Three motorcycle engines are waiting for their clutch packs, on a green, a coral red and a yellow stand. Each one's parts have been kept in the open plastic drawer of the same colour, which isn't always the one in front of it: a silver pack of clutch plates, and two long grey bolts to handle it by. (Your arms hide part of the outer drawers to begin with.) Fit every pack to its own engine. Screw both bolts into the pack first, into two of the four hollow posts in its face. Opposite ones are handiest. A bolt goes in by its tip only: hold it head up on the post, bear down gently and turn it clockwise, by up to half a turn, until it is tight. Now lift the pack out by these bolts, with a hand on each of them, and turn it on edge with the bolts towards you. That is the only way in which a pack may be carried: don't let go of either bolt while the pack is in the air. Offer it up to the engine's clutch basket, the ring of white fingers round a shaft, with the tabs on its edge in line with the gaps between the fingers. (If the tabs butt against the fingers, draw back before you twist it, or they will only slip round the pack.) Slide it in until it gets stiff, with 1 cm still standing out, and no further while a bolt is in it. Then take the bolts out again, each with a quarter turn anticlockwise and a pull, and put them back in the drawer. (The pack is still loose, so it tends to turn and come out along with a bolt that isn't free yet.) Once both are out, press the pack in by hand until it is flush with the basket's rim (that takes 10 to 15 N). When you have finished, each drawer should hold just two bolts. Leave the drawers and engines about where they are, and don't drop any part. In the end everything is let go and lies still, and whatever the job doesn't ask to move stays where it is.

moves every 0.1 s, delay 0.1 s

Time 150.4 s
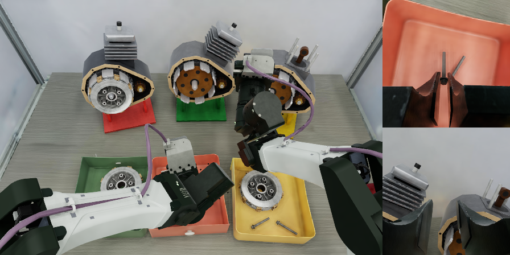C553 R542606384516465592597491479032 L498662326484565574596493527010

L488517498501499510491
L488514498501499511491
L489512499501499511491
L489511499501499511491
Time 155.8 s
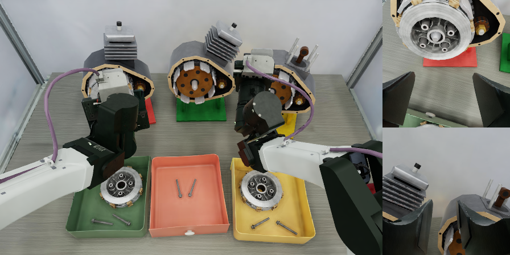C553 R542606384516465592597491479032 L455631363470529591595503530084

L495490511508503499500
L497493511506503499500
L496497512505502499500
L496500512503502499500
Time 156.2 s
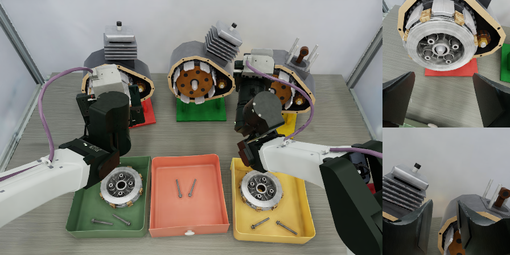C553 R542606384516465592597491479032 L453628366471524593595501530084

L498503512503502500500
L499505513
L499505514
L500503512
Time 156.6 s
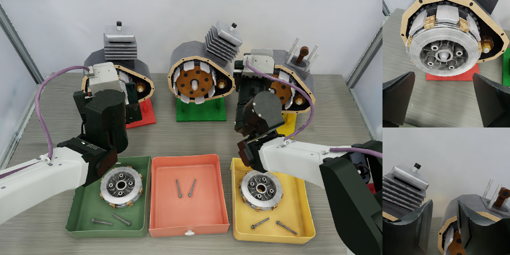C553 R542606384516465592597491479032 L452628367470523593595502530084

L501500510502502499500
L503497509503502499500
L504497508503502499500
L503498508503502499500
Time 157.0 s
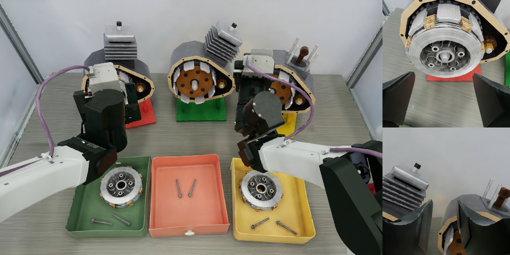C553 R542606384516465592597491479032 L451629368471523593595502530084

L503499507503502499500
L503499506
L502499504
L501498502
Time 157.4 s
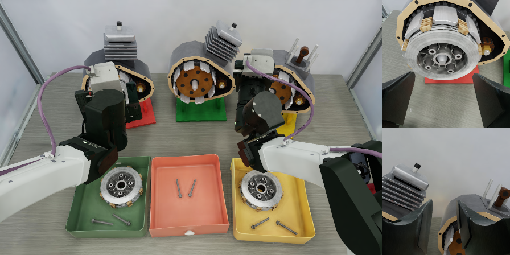C553 R542606384516465592597491479032 L452629370472522594596501528084

hold
hold
hold
hold
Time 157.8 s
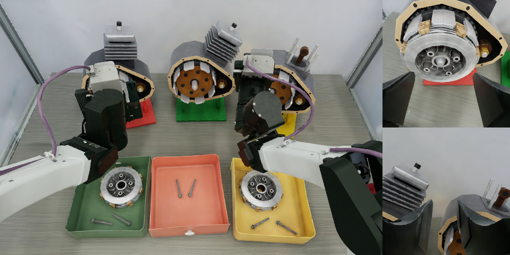C553 R542606384516465592597491479032 L452629370473521594596500528084

L498501502
L496502504
L495502506
L495503506
L497503506
L499502506
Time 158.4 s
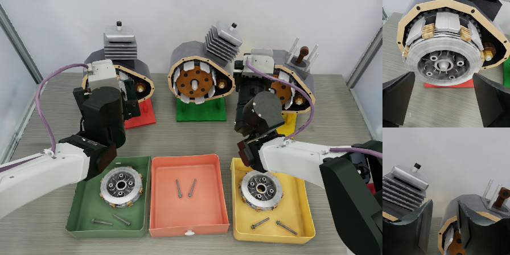C553 R542606384516465592597491479032 L450629372472521594596500529084

L499502506
L500502506
L499502506
L499502506
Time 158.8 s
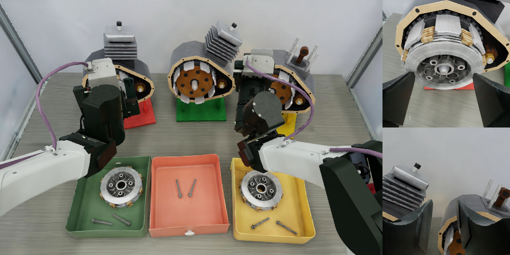C553 R542606384516465592597491479032 L450630373472521594596500528084

L498501507
L496502509
L493501511
L492502513
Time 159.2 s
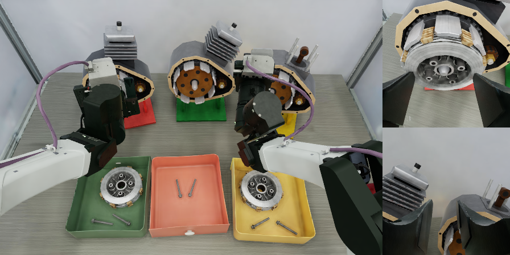C553 R542606384516465592597491479032 L450630374472521594596501529084

L492501512
L491502513
L491502513
L492502513
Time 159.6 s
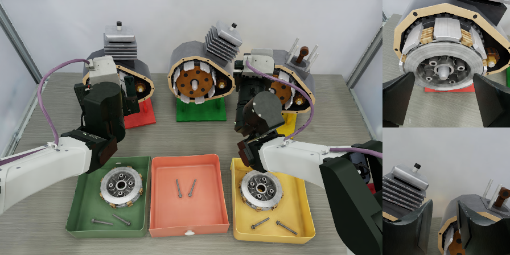C553 R542606384516465592597491479032 L449630376472521594596502529084

L492502512
L492501511
L492501511
L492501511
L492501511
L492501511
L492501511
L492501511
L492501511
L492501511
L492501511
L492501511
L492501511
R488505491495495498489 L497499500
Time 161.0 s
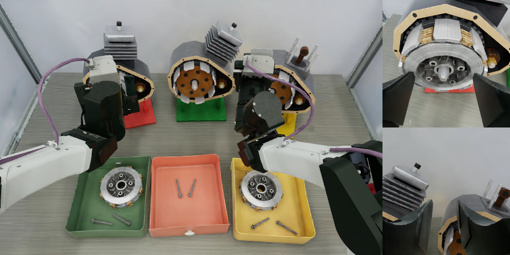C553 R542606384516465592597491479032 L449630376472522593596502529084

R477509481491491496489 L501497490
R472511477489489494492 L503496484
R464511472487486494500 L501496476499500496500
R460515472485484493500 L499495469497499494500
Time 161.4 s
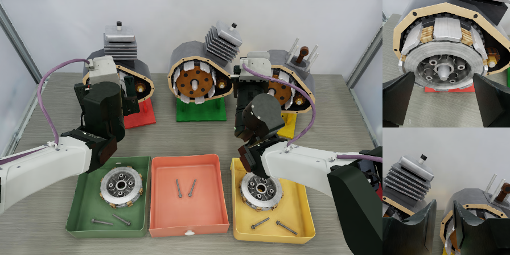C553 R538607379511471595598486485021 L449630375472522593596502528084

R467520477485486493500 L498494471497499494500
R466525476484485493500 L491500473493497490500
R465528475483485492500 L484511475489496488500
R468528476484486493500 L483518478486496488500
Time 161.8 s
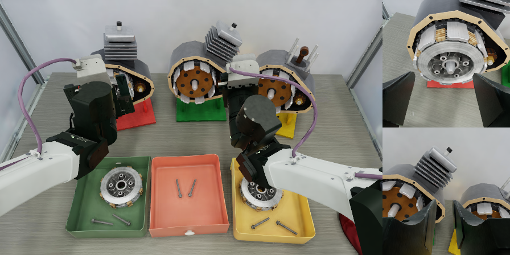C553 R528610372496484599598480501021 L447626369472525593595495530084

R465527474484485493500 L479517479485495486500
R465528472483485493500 L479513480485495484500
R469527475485487493500 L484507483488496485500
R467528472484486493500 L484504483488496484460
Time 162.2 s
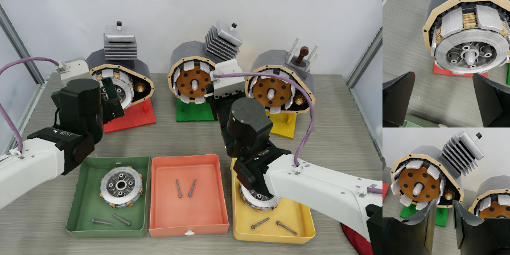C553 R518615365482498598595475517021 L439630366471540587592488536084

R466528471484485493500 L485505482487496483460
R469524474485487494500 L487506483488497484460
R467521473485486494500 L485506482487496483484
R465517473485486494500 L485507481487496483489
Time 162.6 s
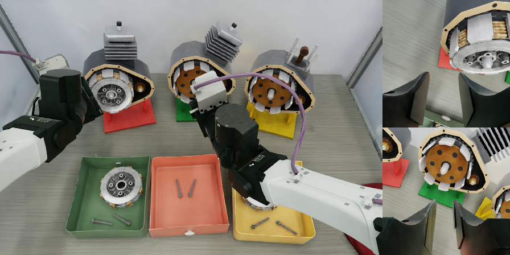C553 R510622359471513595591472531021 L434630365473550582589481541038

R467512476487487496500 L488505482488497484500
R465513474487487496500 L487506483487496483500
R465517472486486495500 L488509482486497483500
R468518474486487495500 L489509483486497484500
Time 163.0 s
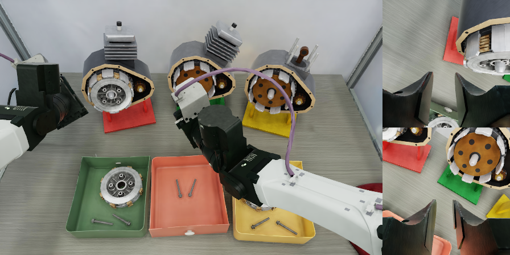C553 R501626352461526588585472546021 L427630363477561576584473547031

R465521473485487494500 L488513482485497484500
R464527472484486493500 L489518481483497483500
R467530474484487493500 L491518481484497484500
R466535472483487492500 L490516481484496483500
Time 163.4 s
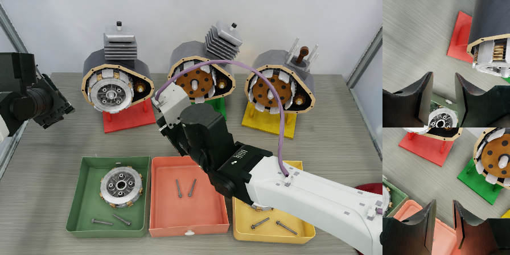C553 R491628345451537579577475559021 L420630362483570569578467553031

R466536470483486491500 L490515480484496482500
R468531473484488492500 L492513481485497483500
R467531470484487492500 L497512483488498487500
R467531468483486492500 L505511484490500491500
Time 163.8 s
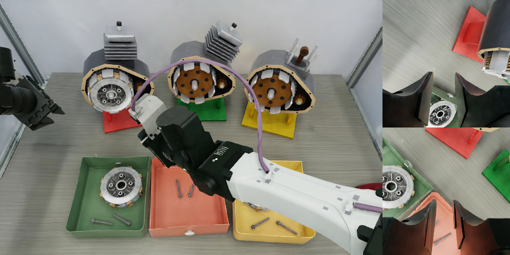C553 R481634338444551565566480572021 L413631360490579560570463561031

R470530471484487493500 L510509486492501494500
R469531468484486492500 L509506489494500496500
R469533466483486491500 L508506491495500497500
R471530468484487492500 L507506492496500497500
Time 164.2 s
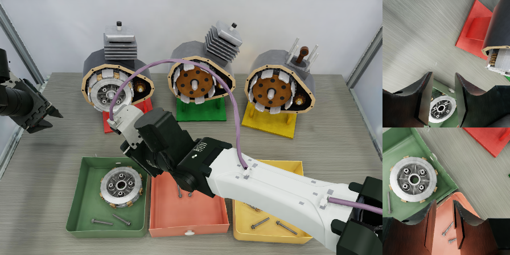C553 R473639332440560552557486581021 L414632358492581558570463562031

R470531465483486491500 L505505493496499498500
R472532463482486491500 L504504495497499498500
R475529467484487491500 L502503497
R474531463483486491500 L502501499
